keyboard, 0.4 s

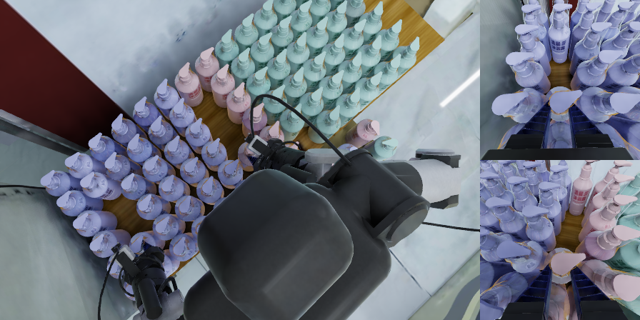R 36 1042 208, -59 72 36, 52 0 85, 33. L -301 1045 -80, -45 72 53, 76 0 65, 32. Camera 1230, 0 99 17, 100 0 0

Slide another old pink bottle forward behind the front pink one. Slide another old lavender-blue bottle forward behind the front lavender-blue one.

R> s1 z17 L> f1 z17
